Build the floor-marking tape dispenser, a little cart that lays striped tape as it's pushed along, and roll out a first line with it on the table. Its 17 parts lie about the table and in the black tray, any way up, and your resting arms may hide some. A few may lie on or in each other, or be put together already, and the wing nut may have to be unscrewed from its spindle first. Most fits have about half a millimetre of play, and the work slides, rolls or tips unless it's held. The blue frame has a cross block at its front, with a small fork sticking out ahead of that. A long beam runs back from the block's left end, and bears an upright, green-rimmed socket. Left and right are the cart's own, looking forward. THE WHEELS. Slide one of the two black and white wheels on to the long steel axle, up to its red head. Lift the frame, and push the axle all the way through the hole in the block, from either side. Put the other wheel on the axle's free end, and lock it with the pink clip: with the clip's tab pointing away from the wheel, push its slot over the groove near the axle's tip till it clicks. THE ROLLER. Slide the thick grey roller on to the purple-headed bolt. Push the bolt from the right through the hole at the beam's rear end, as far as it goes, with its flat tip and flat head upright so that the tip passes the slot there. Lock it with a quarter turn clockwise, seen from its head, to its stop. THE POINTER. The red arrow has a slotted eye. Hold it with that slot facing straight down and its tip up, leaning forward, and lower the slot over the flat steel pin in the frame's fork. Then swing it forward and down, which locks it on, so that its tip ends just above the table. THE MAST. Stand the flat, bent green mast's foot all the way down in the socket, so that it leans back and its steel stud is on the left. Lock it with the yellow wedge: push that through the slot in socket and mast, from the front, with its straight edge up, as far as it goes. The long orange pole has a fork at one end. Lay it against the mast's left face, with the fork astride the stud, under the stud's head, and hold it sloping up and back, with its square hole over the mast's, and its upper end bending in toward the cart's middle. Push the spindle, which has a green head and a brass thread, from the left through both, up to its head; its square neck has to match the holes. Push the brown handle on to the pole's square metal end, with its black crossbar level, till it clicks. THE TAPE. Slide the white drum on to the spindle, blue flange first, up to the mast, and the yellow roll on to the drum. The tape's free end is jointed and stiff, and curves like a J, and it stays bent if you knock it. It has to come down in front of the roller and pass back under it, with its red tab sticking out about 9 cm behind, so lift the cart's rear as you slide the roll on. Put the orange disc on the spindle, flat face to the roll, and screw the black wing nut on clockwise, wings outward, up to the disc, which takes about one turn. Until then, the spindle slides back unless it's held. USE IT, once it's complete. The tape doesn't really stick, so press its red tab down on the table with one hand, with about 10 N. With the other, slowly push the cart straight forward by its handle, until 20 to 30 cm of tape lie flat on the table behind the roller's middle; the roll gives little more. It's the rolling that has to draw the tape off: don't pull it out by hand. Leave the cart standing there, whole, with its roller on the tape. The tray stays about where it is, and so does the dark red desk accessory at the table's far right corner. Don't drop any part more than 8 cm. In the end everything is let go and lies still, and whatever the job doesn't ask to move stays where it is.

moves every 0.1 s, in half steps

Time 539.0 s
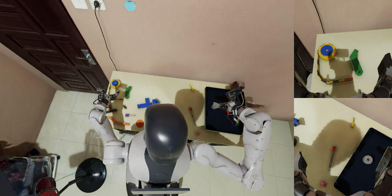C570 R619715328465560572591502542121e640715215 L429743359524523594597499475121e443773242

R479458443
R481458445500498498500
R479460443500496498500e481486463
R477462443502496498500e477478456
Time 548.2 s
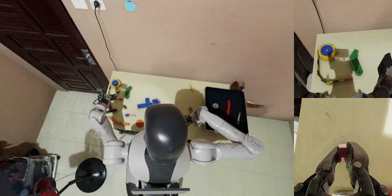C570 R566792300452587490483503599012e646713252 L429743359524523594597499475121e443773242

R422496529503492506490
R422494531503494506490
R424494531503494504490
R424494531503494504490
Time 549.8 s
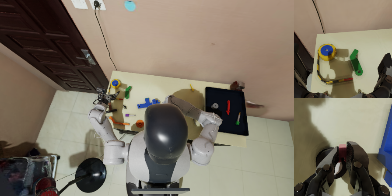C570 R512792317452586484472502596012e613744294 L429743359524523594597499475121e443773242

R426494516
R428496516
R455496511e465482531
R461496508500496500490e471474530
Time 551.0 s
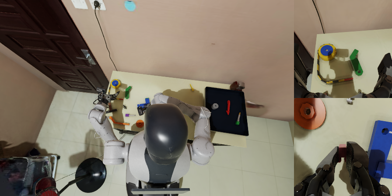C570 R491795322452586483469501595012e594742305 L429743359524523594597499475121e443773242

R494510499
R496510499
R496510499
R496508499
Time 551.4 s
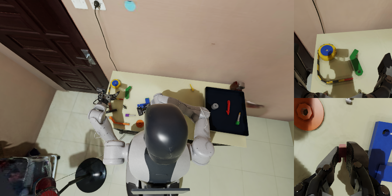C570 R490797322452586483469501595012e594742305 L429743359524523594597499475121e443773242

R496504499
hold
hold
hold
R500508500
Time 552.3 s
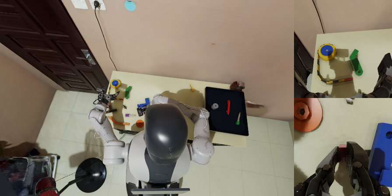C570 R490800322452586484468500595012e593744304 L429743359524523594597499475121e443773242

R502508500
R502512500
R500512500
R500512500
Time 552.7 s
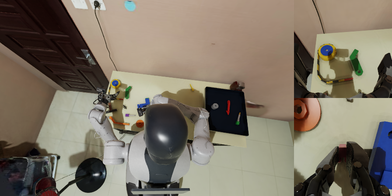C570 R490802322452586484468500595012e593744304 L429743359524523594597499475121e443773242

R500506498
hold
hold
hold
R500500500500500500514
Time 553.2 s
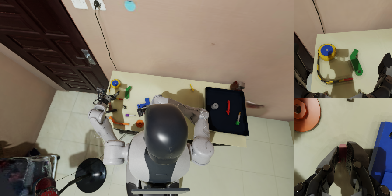C570 R490803322452586484468500595012e593745303 L429743359524523594597499475121e443773242

R500500500500500500514
R500500500500500500512
hold
hold
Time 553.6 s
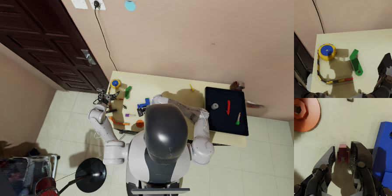C570 R490803322452586484468500595025e594744304 L429743359524523594597499475121e443773242

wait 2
R500498500
hold
R509466504
R518434507
R536428519500510498500
R553440520497518496500
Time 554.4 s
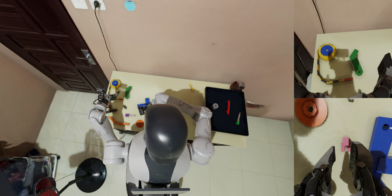C570 R493793322452586483470503595025e597741305 L429743359524523594597499475121e443773242

R567456518495524495500
R570464517495526493500e562460492
R572472515495528493500e563456490
R572474517495528493500
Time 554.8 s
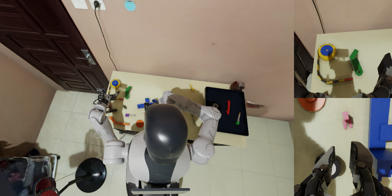C570 R508786324453587487491509599025e610734302 L429743359524523594597499475121e443773242

R574478514492528491500
R576480516492530491500
R576486516493530493500
R578490515493530493500e555462469
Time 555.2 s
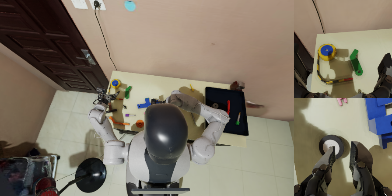C570 R522783326455589491512516598025e620730297 L429743359524523594597499475121e443773242

R578494514492530491500e553458469
R578494515492530491500
R578496514493530493500
R578496514492530491500
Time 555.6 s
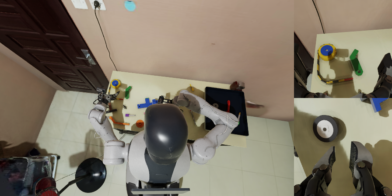C570 R537782328458590494533521592025e629724290 L429743359524523594597499475121e443773242

R578496514490530492500
R576496514491530494500
R578496514493532493500e533466461
R578496514492532491500e532466463
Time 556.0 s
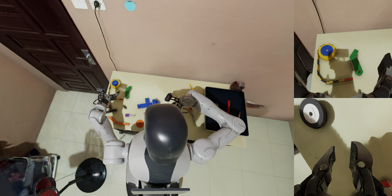C570 R551782330461592496553526581025e636720282 L429743359524523594597499475121e443773242

R580494513492530491500
R578494514491530494500
R578496514491530494500
R578496514490530492500
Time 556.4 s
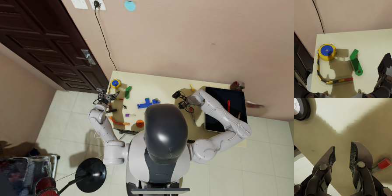C570 R566782332465594497569528566025e640716275 L429743359524523594597499475121e443773242

R578500512490532492500
R576502512493532493500
R576508512493530493508
R575512510491530494508
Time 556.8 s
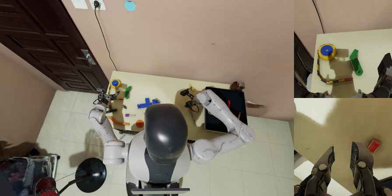C570 R581783334469595499583528548029e642715270 L429743359524523594597499475121e443773242

R567518508491528494511
R556520506491522494507e504488489
R545516503493518495500e503488493
R528504507500510498500
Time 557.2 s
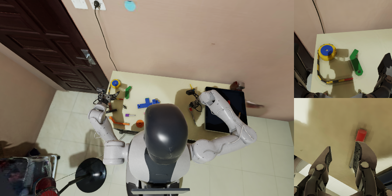C570 R591787335472596497590527535038e643713268 L429743359524523594597499475121e443773242

R522502506500508498507
R521506504498510498507
R523506506498510498500
R519506502498508498500
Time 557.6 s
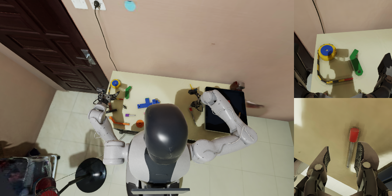C570 R595788336473596498592526529044e644713267 L429743359524523594597499475121e443773242

R515504501498506498500
R512504500498506498500
R512504500
R512504500498504498500
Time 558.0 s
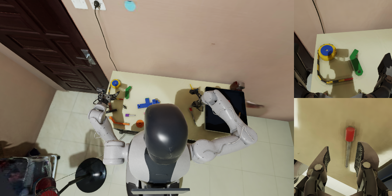C570 R596788336474597498593526526044e644713267 L429743359524523594597499475121e443773242

R512504500498506498500
R510504500
R506502499
hold
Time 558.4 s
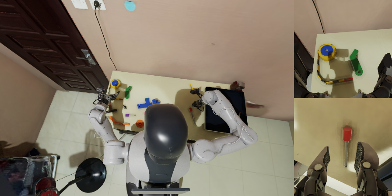C570 R598789336475597498594525524044e644713267 L429743359524523594597499475121e443773242

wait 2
R498524498
R496544499498500500500
R495544495
R495534497
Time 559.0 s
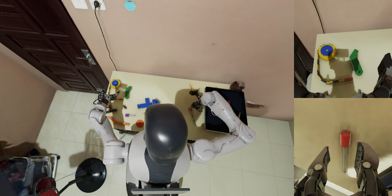C570 R598796336474597497594526523044e643714268 L429743359524523594597499475121e443773242

R496530499
R496528499
R496518499
R498514498
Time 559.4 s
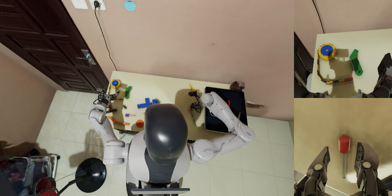C570 R597800336474597497594526523044e643715269 L429743359524523594597499475121e443773242

R498514500
R498514500
R498512500
R498512500
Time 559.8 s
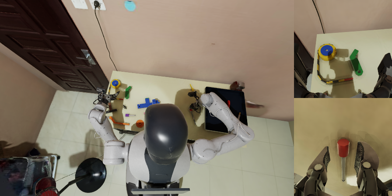C570 R597803336474597497594526523044e642716270 L429743359524523594597499475121e443773242

R498512500
R498510500
R498506500500500500460
R498502500500500500460
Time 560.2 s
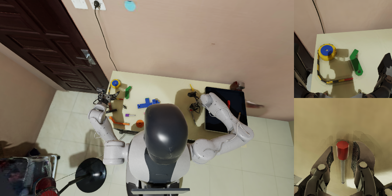C570 R597804336474597497594526523031e642716270 L429743359524523594597499475121e443773242

R498502502500500500469
R498500502500500500482
R498500500500500500482
R500500500500500500482
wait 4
R500468500
R500434500
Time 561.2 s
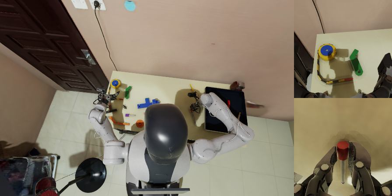C570 R597801335475597495594526523019e643716269 L429743359524523594597499475121e443773242

R510426488502504502490
R523438469
R533460449502506500490
R534470445502506500490
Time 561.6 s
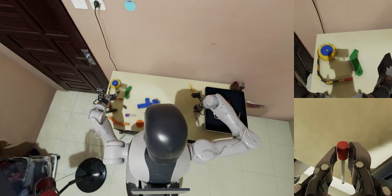C570 R601791327474597497594526521019e646712259 L429743359524523594597499475121e443773242

R535476440500508500490
R535474440500508500490
R535474440502506500490
R535476440502506500490
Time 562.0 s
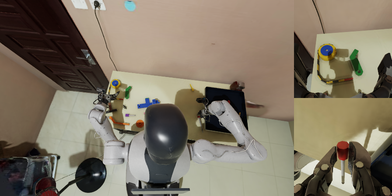C570 R607787315474597498595526517019e647708244 L429743359524523594597499475121e443773242

R535476438500508500490
R535476438500508498490
R535476440502506498490
R535476440502506500490
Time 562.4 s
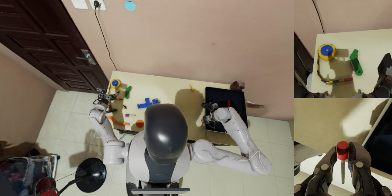C570 R614783303474597499596526513019e645704229 L429743359524523594597499475121e443773242

R535476440500508500490
R535476440500508500490
R535476440502508500490e468458431
R535476438502508500490e463450434
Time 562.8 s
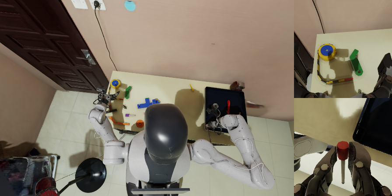C570 R620778291473596501596526509019e640699215 L429743359524523594597499475121e443773242

R538480434500508498490
R537480436500508498490
R535478436500508498490
R535478436500508498490e453444456
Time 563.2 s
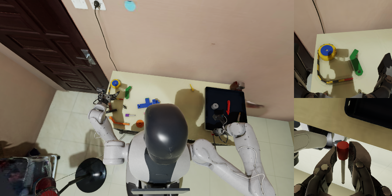C570 R627774278474597502596526505019e631692203 L429743359524523594597499475121e443773242

R535478438500508500490e450434465
R538480432496508499490
R538480434498510498490
R537478436500508498490e450452475
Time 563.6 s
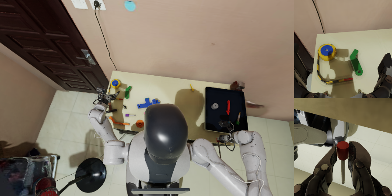C570 R633770266474596503596526502019e622683196 L429743359524523594597499475121e443773242

R537478436500508498490e450446483
R538478432498508498490
R536476434500512498490
R535474436500514498490e454458493
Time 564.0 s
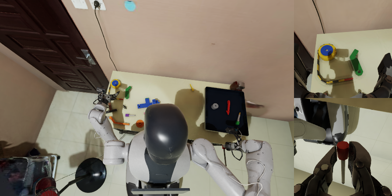C570 R640765254474597505597526497019e613675193 L429743359524523594597499475121e443773242

R521482461500508498490e471456508
R502474487496518499490
R484462511498528500490
R473464530500524498490
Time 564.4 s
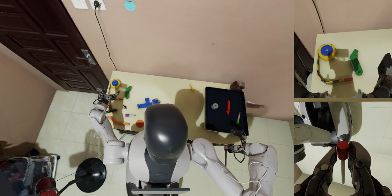C570 R639760253475597508595526482019e608667194 L429743359524523594597499475121e443773242

R466476545500518498490e484458523
R460482557500516498490e494460530
R461484552496514499490
R460484555498514500490
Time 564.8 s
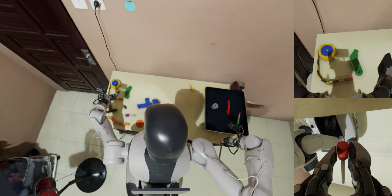C570 R632756262477597510592525471019e606662198 L429743359524523594597499475121e443773242

R460484559500514500490
R458484559500514498490
R458486557500514498490
R458486557500512500490
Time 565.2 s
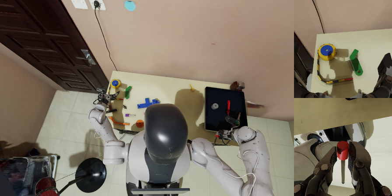C570 R623753276479597513587525458019e607658203 L429743359524523594597499475121e443773242

R460484557500514500490
R460484559500514500490
R458486559500512498490
R458486559500512498490
